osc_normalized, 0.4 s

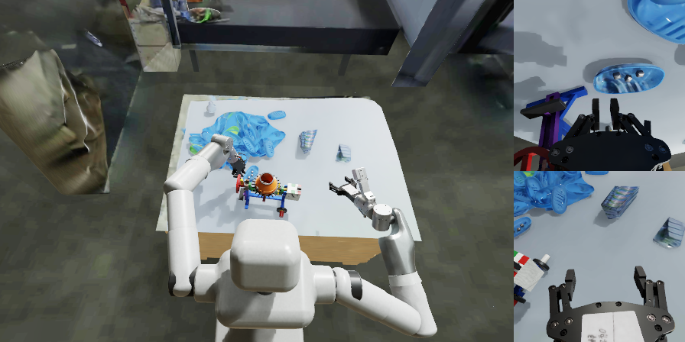R 437 -321 237, 81 35 -47, 38 -92 -2, 69. L 557 106 83, -2 -28 -96, 90 -41 10, 13. Camera -122 19 1243, 51 1 -86, 3 -100 1

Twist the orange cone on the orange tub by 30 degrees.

[0.000, 0.000, 0.000, 0.000, 0.000, 0.000, -1.00, -0.056, -0.017, -0.040, 0.000, 0.000, 0.000, 0.65]
